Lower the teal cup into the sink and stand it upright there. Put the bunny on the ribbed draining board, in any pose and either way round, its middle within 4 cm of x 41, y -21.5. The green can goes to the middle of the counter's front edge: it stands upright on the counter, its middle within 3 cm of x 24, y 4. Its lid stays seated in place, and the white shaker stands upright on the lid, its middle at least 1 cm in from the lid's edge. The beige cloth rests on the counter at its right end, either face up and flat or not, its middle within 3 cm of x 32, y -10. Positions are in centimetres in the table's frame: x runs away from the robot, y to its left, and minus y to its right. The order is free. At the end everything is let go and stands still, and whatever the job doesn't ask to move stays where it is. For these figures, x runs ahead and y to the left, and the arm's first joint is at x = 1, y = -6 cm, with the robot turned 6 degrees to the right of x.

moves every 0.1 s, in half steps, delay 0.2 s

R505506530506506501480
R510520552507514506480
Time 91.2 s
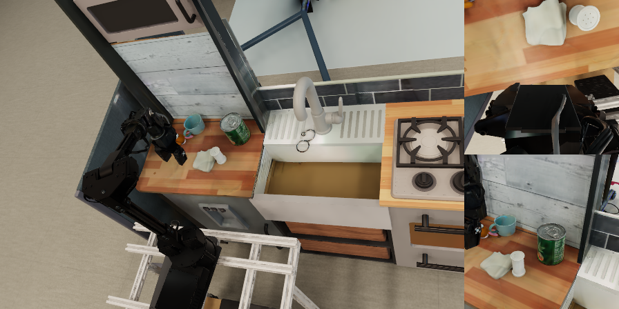C550 R384689392497599488411503545046

R514524561507516506489
R516528561505518505500
R517528566507520506500
R516526563509518506500
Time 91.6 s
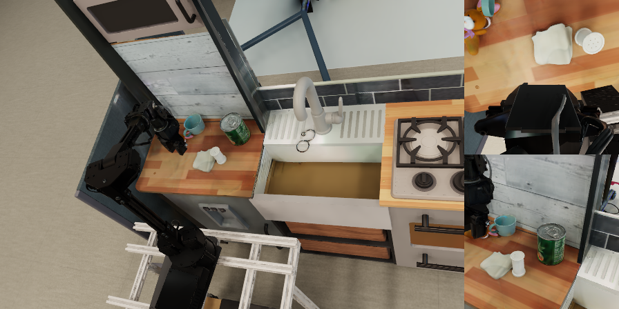C550 R386691403495600495413499550031

R517528560507518506500
R516528561506518508500
R513528557506516508500
R512524534503514505500
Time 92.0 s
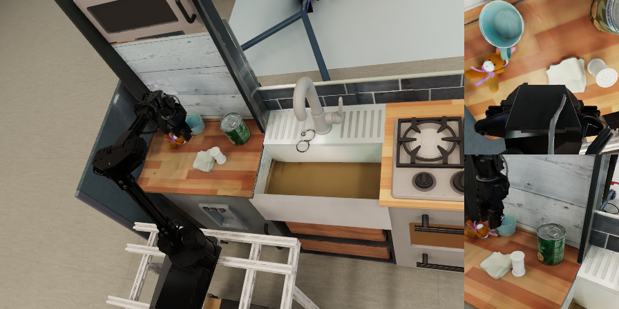C550 R388694417493600503419492558031

R510524525503512505500
R510524527503510505500
R508526525503510505500
R508524518501510504500
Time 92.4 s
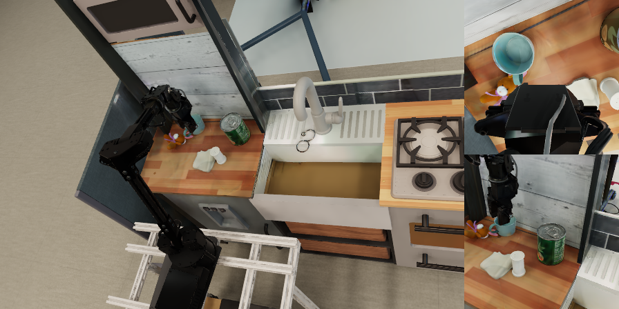C550 R389697424492599508422489562031

R507520514501508504500
R507518514501508504500
R505518512501508504500
R506516510501508506500
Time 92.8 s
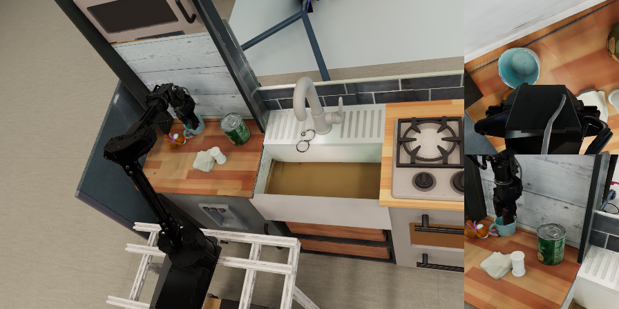C550 R390699428491599511425487564031

R506518510499506506500
R506516508499506504500
R505512503499506504500
R504510499
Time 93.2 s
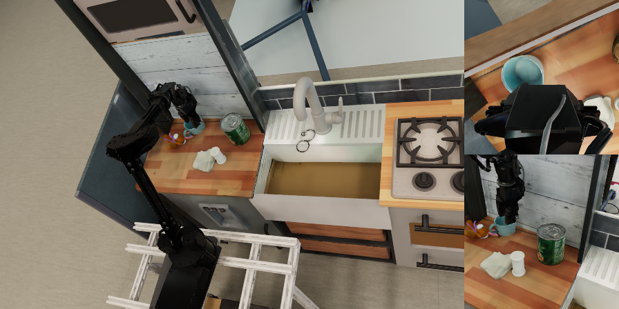C550 R390700430490599512426485566031

R504508499
R504508499
R502510499
R505508497
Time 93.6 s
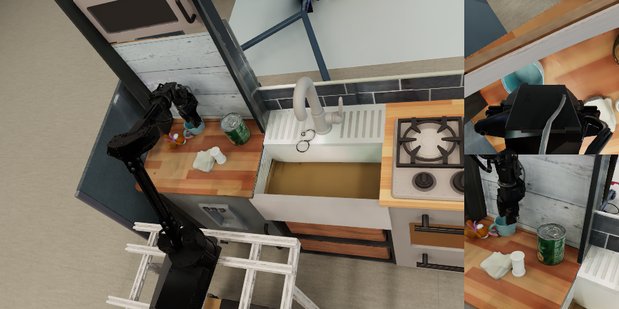C550 R390701430490599512427484567031

R502504499
hold
hold
hold
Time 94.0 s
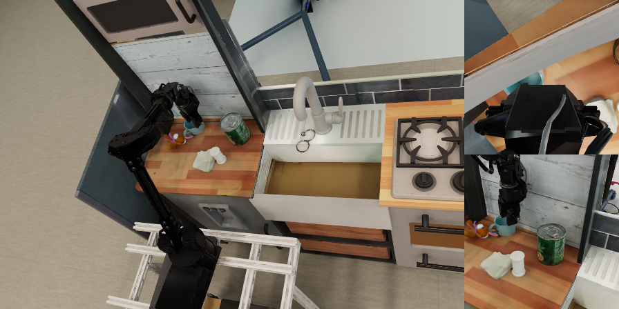C550 R391701431489599512428484567031

hold
R495530503
R492558506
R491562504
R492536498498498500469
R495512495498498500469
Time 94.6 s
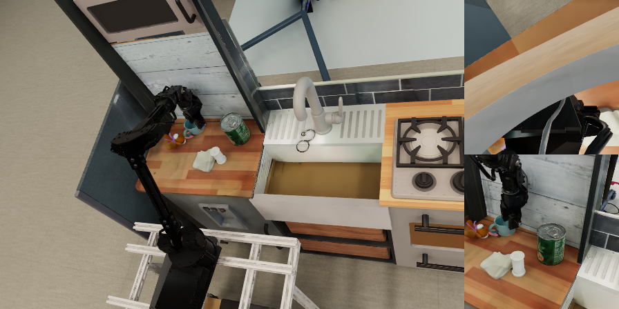C550 R391708433489598514429482568031

R497502497500498500483
R497502497498498500495
R497502497498500500495
R497500497498500500495
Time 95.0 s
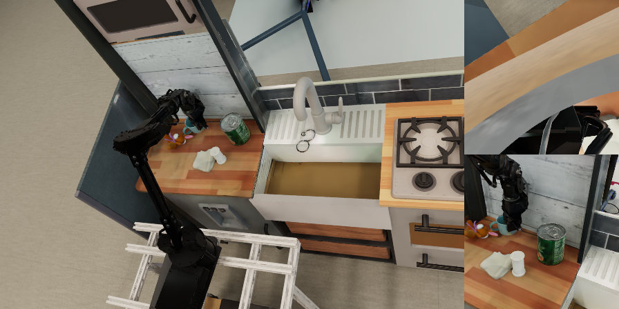C550 R391710433489598514429482568006

R499450498
R500402500
R500430502
R502456511509498498495
R501490502
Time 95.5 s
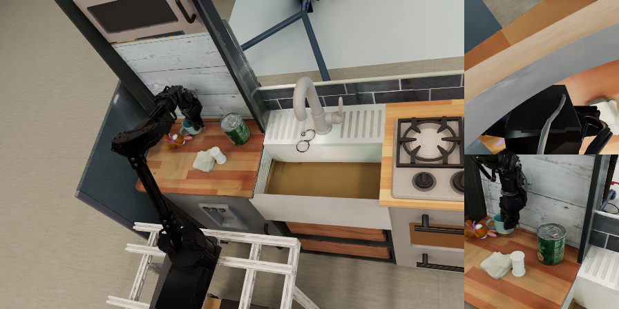C550 R390701431488599511429484569006

R500494500
R502496500
R504496501
hold
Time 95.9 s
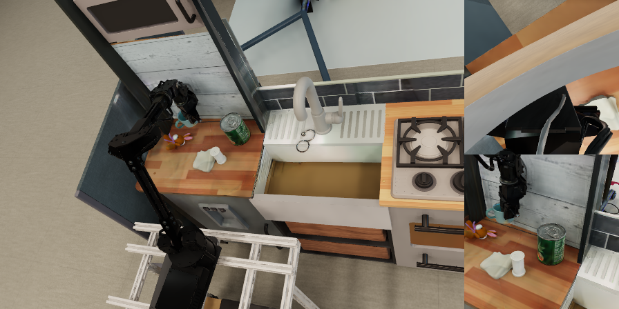C550 R390699432488599512429483569006

hold
hold
R515460487
R533418475
R549430467
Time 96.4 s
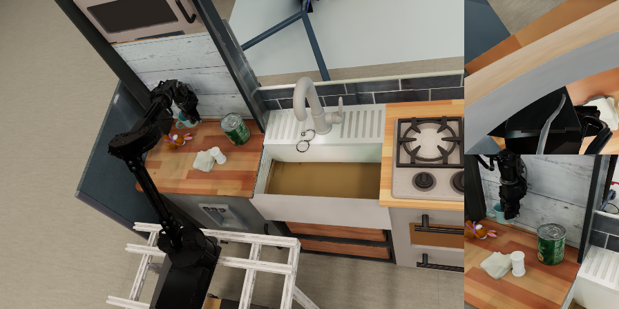C550 R390699430488599508429486569006

R564454464508504500495
R570476455
R549490467
R545494468
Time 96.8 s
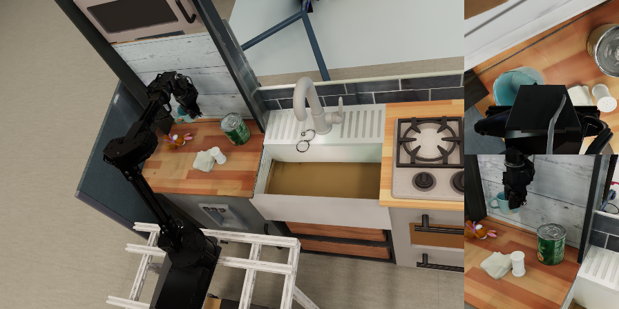C550 R400688424489599511428484568006

R553498459
R563500451
R549498468
R547498468
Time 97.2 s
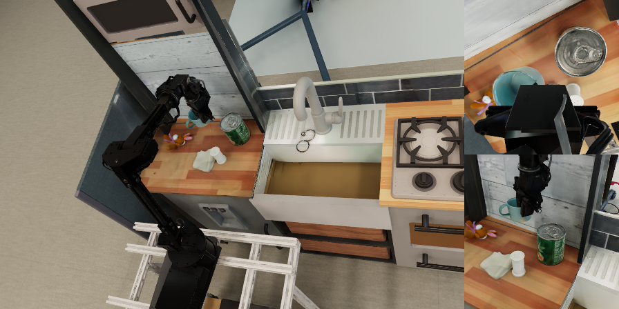C550 R409687416489599510427485567006

R553500459
R563500451
R547498468501506502495
R547498468501506502495
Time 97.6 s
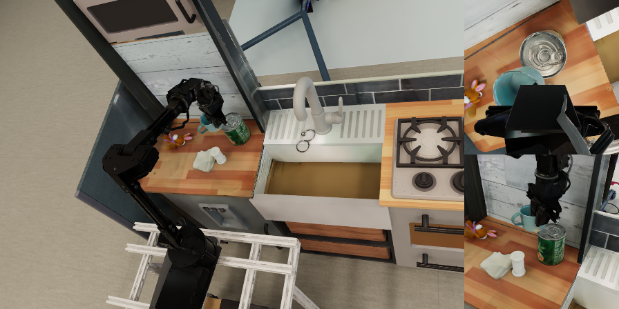C550 R420687408490599510428486567006

R551500459
R559500450501506502495
R544502463501508502495
R544502463501508502495
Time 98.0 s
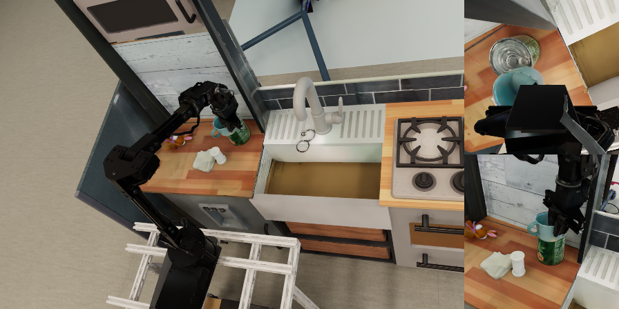C550 R429687402490599511427486566006

R550500456
R560500448501506504495
R542502461501508504495
R542504463501508502495
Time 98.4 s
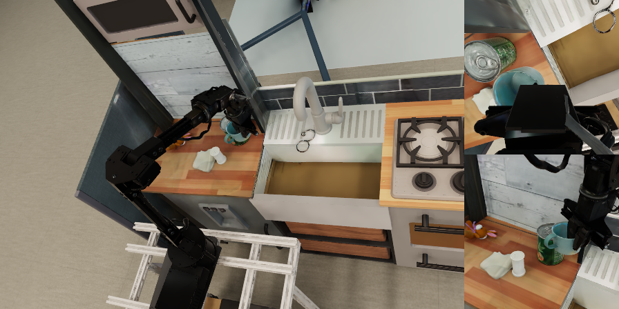C550 R439687395490599511427485567006

R549508458
R559510450
R542508463499506504495
R535526467499506504495
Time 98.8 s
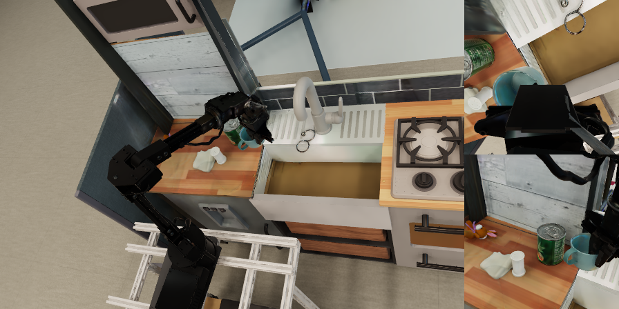C550 R447687387491599511427485567006

R540544471
R545556466
R531540474501506502495
R514548485501506502495
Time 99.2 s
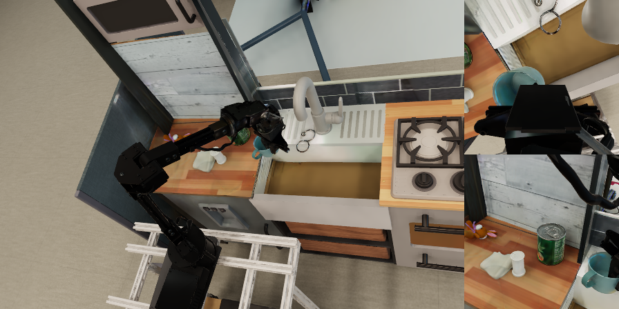C550 R455692382490599511427486567006

R506564493
R502580492
R500558492
R498558493
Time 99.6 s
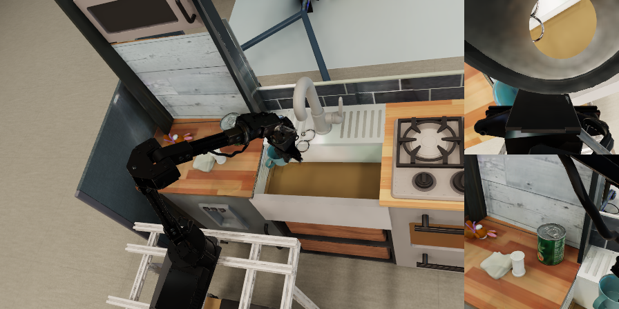C550 R458703380492599512427486567006

R497568497
R495582497
R493560496
R493554494
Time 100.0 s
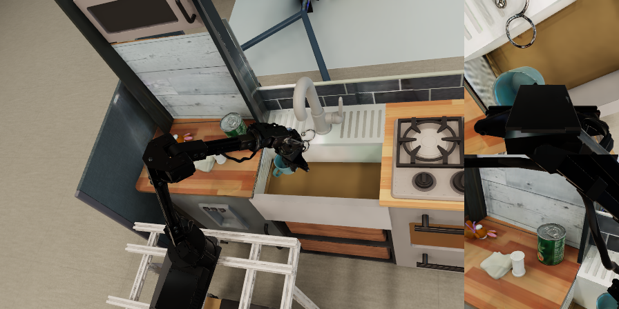C550 R459716380491599512427485567006

R495556497
R493556496
R493550494
R495540495
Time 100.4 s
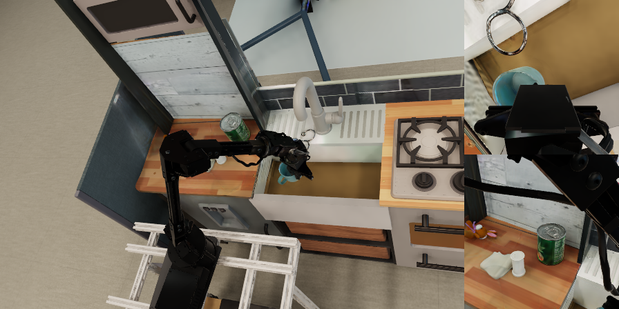C550 R459724380491599512427485567006

R497530495
R497524497
R499520498
R499518498
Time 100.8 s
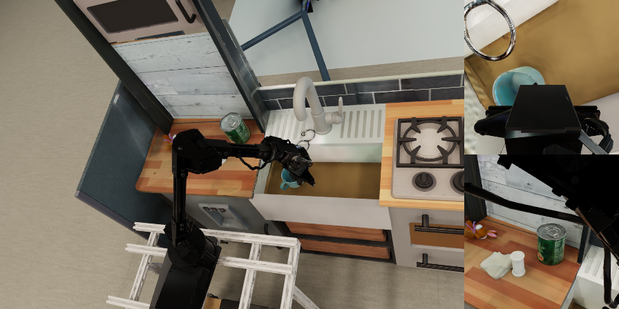C550 R458730380490599511428485567006

R499518498
R500518498
R499518498
R499512498502504500517
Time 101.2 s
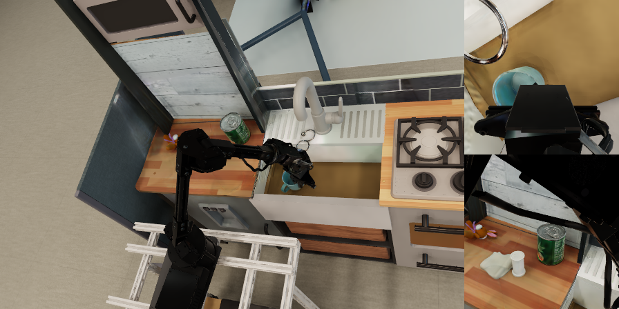C550 R458733380489599511428484567006

R499506498502504500517
R500504498500504500512
R500504498
hold
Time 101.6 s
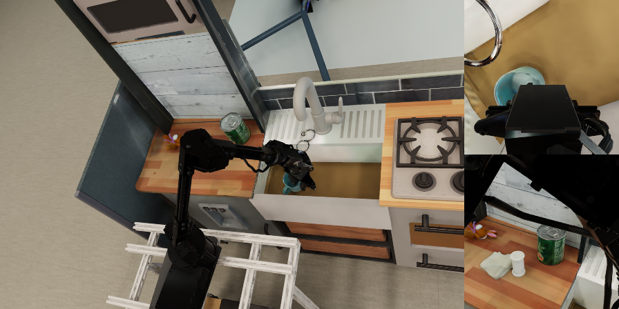C550 R458735380489599512428484567021

R499504498
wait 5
R506456493
R511412490
R510386492500504498528
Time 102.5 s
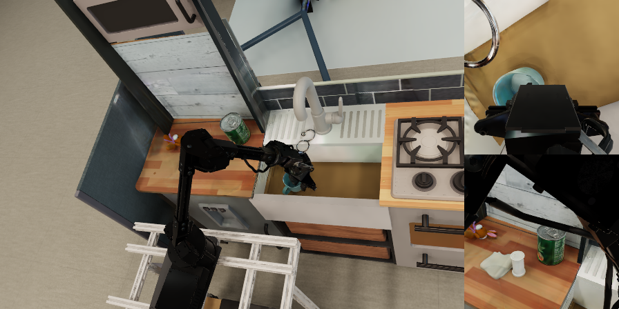C550 R457735379487599511428483568021

R511372498499508494528
R491378510498510493517
R477380519496510493500
R462412532498504493500
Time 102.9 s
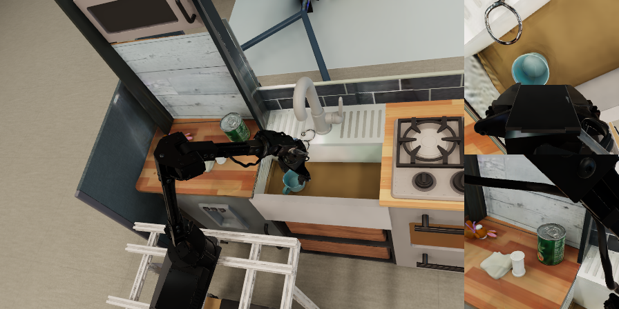C550 R458712378487599511436484575048

R452440546500500492500
R442456546497498495500
R458472531497496497500
R453480532497496497500
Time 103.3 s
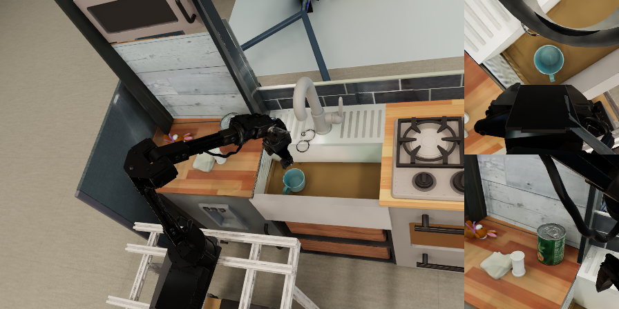C550 R451699384491599511442486580048

R443484534495500497500
R430482543497498497500
R445488530
R446492526496496499500
